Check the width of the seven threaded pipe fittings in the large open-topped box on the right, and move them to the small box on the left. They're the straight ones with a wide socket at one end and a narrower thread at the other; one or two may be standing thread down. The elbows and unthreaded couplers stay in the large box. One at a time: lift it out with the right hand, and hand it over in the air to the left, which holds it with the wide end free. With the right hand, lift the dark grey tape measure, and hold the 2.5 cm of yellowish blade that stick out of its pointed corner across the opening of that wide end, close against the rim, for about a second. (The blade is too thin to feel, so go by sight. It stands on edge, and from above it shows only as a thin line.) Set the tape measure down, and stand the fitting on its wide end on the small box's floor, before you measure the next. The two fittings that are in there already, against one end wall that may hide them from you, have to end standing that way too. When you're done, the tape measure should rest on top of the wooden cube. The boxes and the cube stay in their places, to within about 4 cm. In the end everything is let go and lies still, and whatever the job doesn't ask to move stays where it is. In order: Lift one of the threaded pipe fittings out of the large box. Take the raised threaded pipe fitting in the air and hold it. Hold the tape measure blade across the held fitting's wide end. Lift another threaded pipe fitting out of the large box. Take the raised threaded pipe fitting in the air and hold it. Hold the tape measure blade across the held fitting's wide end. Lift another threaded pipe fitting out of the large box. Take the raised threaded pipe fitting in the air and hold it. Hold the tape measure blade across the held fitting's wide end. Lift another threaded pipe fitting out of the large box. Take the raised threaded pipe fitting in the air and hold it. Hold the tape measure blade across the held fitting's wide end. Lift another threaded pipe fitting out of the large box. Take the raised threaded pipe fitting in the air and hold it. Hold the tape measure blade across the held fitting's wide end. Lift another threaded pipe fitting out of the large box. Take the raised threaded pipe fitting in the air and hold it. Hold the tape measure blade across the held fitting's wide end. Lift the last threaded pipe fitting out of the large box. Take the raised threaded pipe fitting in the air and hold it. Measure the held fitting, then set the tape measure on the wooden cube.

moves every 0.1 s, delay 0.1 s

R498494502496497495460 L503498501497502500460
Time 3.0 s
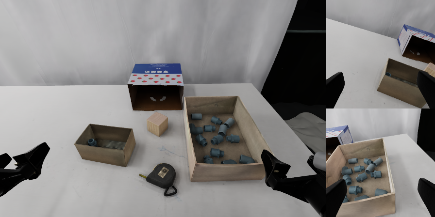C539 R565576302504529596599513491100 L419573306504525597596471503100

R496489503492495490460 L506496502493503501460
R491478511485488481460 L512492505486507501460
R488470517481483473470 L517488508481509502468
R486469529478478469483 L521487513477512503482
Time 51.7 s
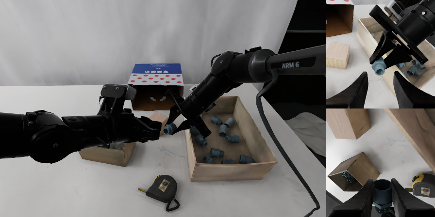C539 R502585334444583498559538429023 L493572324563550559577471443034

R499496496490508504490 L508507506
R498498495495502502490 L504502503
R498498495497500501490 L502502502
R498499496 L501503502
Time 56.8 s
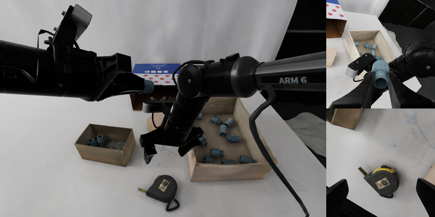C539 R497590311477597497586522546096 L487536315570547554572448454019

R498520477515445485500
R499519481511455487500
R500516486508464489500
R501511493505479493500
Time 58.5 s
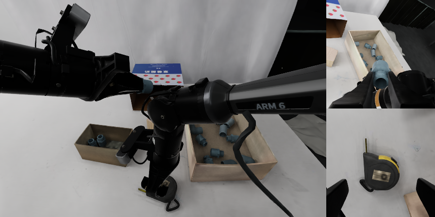C539 R497598302495600504536498593096 L486536315570547554572448454019

R503531500500502500500
R503540500
R501536501
R498529501
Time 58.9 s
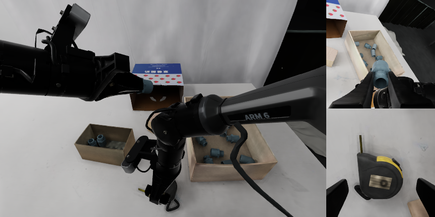C539 R498607302495600504537498593096 L486536315570547554572448454019

R497515501
R498507500
R499502499
R499502498
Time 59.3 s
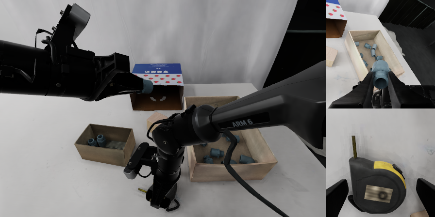C539 R498613303495600505537497593096 L486536315570547554572448454019

R499501498
R499501498
R500501499499501500460
R500501499500501500460
R500501500500501500460
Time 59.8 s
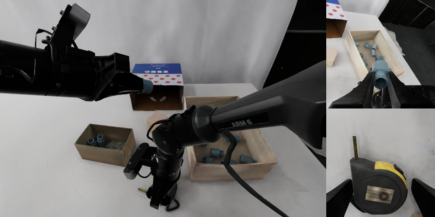C539 R498613302495600504537498593074 L486536315570547554572448454019

R501500501500501500460
R501500501500500500460
R501500501500500500460
R502490501500501501490
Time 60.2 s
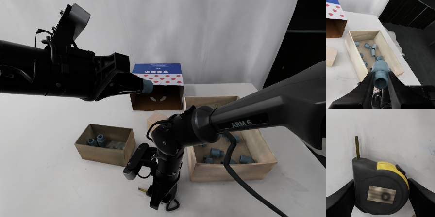C539 R498613302495600504537498593067 L486536315570547554572448454019

R503479501
R513459499502508508490
R522441498503513515490
R526429500503520522490
R526424503502523527490
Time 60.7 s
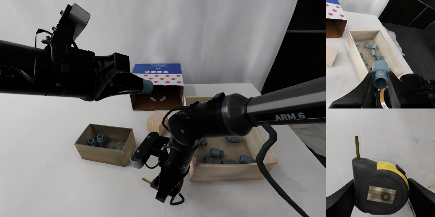C539 R502601302485599508547500588067 L486536315570547554572448454019

R518421508501523530490
R510419512500522532490
R498420518499520533490
R490419523499518533490
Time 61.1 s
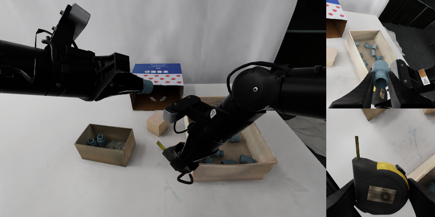C539 R509578305459590516568519571067 L486536315570547554572448454019

R481425521499514529490
R477432517499511525490
R477449504500506516490
R479463494500503510490
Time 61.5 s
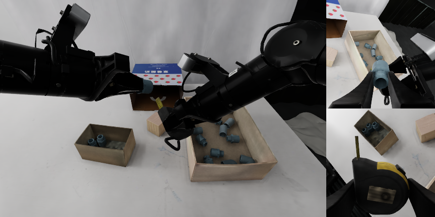C539 R504559312438575523571540558067 L486536315570547554572448454019

R486475492501501505490
R491481495503500504490
R496483500504500503490
R497483501504500503490
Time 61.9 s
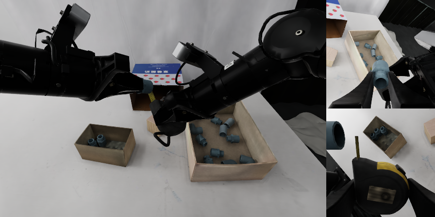C539 R500555310436574522570545555067 L486536315570547554572448454019

R497483502504500503490
R497484502505500503490
R498486501504499502490
R498491501
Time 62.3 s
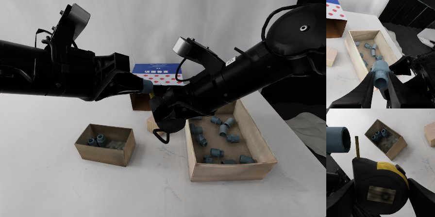C539 R500553311435572523570545555067 L486536315570547554572448454019

R499495500
hold
hold
hold
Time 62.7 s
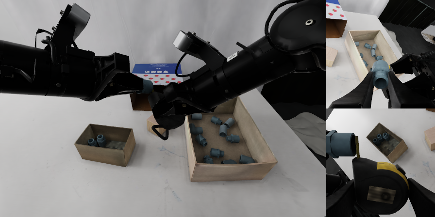C539 R499551311434571525569545557067 L486536315570547554572448454019

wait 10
R507508504500500499490
R515515509501499498490
R521536498502494489490
R523555485502490480490
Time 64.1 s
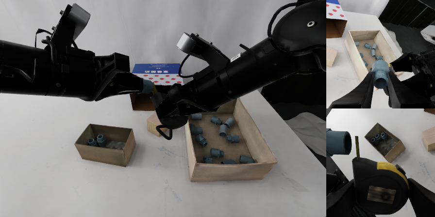C539 R502553312435572525569542559067 L486536315570547554572448454019

R517570477502485472490
R512576477503481468490
R502578484503479468490
R495581489502479468490
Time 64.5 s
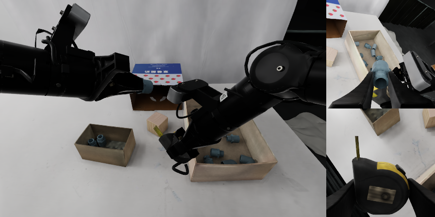C539 R507573304454588515564520574067 L486536315570547554572448454019

R485578496500479469490
R478576500499479471490
R477564504499483478490
R480555507500487484490
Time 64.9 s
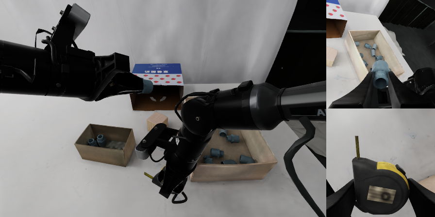C539 R502599300485599505546503589067 L486536315570547554572448454019

R489541507501493491490
R495532505501497496490
R500519504
R501511503
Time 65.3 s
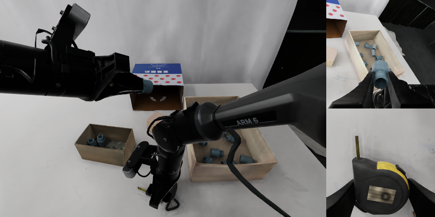C539 R497611302494600503538499593067 L486536315570547554572448454019

R503507501501501498524 L494507503497499503490
R504507500500501498524 L488514507494499506490
R505492501500500498519 L478529513489499512490
R507478502 L471541517485499517490
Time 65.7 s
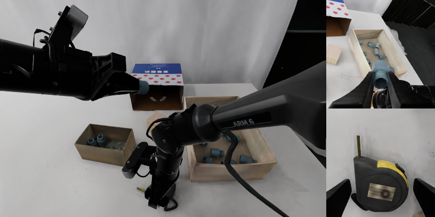C539 R497612302493600504537499593088 L483538316567551554574448457019

R516456512505499500460 L465552520481499522490
R527440522509498501460 L462557521479498524490
R542440534514497499468 L460558521479498524490
R552445542516496497487 L458558522479497524490
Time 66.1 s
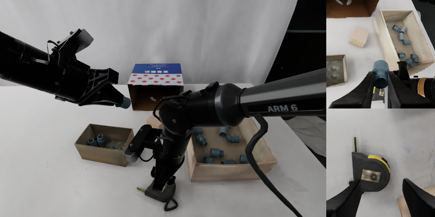C539 R500596307489599512537493593052 L471552323552574544585458469019

R563458545516495491500 L456558522479497525490
R568466546515495487500 L454557522479497526490
R574481546510495482500 L454557522480497526490
R578492545505496478500 L453556522480496526490
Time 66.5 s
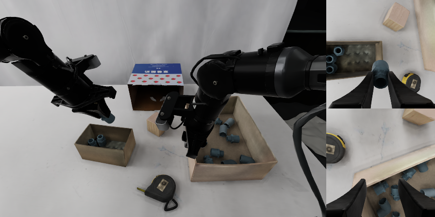C539 R519581323494596529531474591044 L457570331529592526595476480019

R579509542498496475500 L460558513480497522490
R579523539491497473500 L466560504480497519490
R576539532485497474500 L478551495484498513490
R574547526481497475500 L486541490487499509490
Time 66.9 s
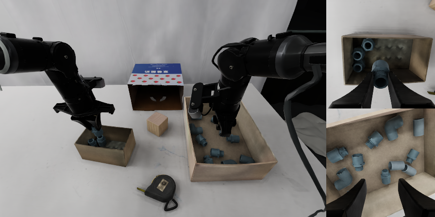C539 R542583338516594529520468593044 L446588336507600507599495486019

R560545516481497480500 L492525491492499505490
R547539509483498485500 L494516492495500504490
R528523502489499491500 L495510494497500503490
R516512499494500495500 L496508495497500502490
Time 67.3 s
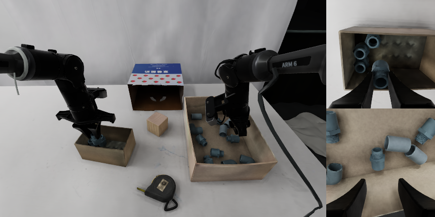C539 R560596345533593514512481598044 L444594334502600500599498487019

R509505497496500497500 L497508495497500502490
R507503496497500497500 L497508495497500502490
R507504496497500497500 L497507496498500502490
R507504496497501498500 L498505497
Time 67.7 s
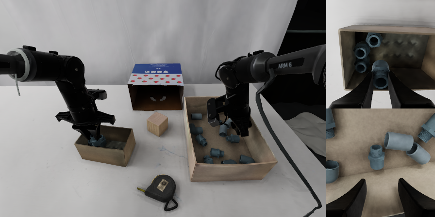C539 R561597346535593513510483598044 L443595334502600499599498487019

R506504496497501498500 L499502499
R504502497
R502501498
hold
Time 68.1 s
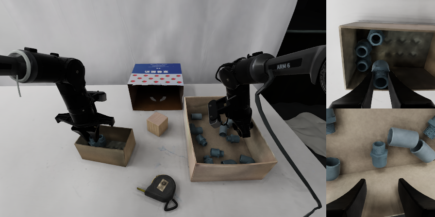C539 R563598345536593510511485598044 L443596333500600498599499487019

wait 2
R501509501 L501514501500501500490
R503519501500499500500 L502528502500502500490
R504530502 L502534501
R505537503 L502533500
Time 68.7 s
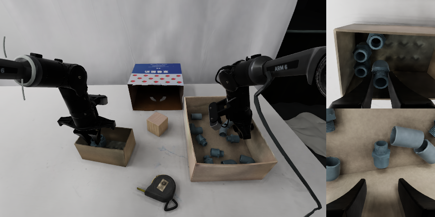C539 R564601344538592508510487599044 L443602334500600498599500487019

R504533503 L502520501
R503527503 L502509501
R501516502 L502501500
R500508502
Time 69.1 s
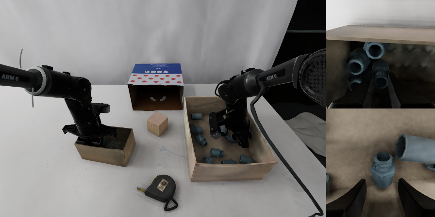C539 R565610345537592509509487599044 L443608334500600498599500487019

R499504501
R499503500
R499503500
R499502500
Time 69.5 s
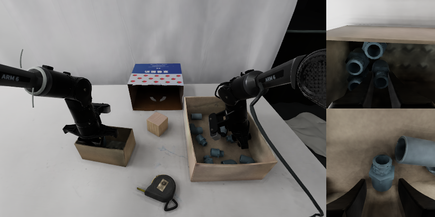C539 R565611345537592509509486599044 L443608334500600498599500486019

R499502500501500501460 L500500500500500500514
R499501500501500501460 L500500500500500500508
R500501500500500500472
R500500500500500500478
